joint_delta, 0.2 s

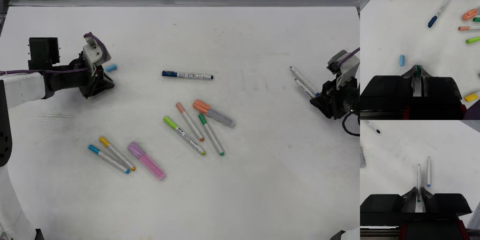R joints -21 105 52 1 -43 -44, 405 -349 45, 66 49 -57, 61 -80 1, 11. L joints 2 122 70 0 50 43, 464 204 22, 41 -75 -52, -87 -49 2, 11. Camera 4 1 802, 41 1 -91, 1 -100 -1

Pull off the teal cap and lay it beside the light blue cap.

R498530481528513499489 L500500500500500500489
